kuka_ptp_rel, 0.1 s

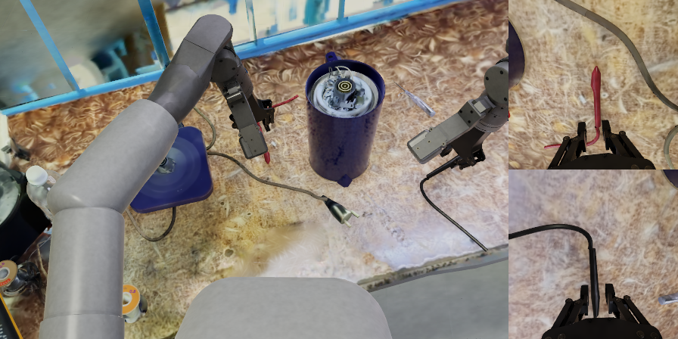R joints 109 36 -129 -60 26 -18 64, 557 -259 41, 11 14 -98, 82 55 17, 21. L joints -98 9 117 -32 -11 -50 -62, 623 110 38, 14 -19 -97, -30 93 -23, 21. Camera -4 -9 845, 54 13 -83, 9 -99 -9

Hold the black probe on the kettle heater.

R: PTP_REL {A1 0.51, A2 0.04, A3 0.13, A4 0.05, A5 0.23, A6 -0.07, A7 0.62}
R: GRIP(21.4)
L: PTP_REL {A1 -0.53, A2 0.20, A3 -0.21, A4 -0.29, A5 -0.54, A6 -0.01, A7 -0.74}
L: GRIP(21.7)
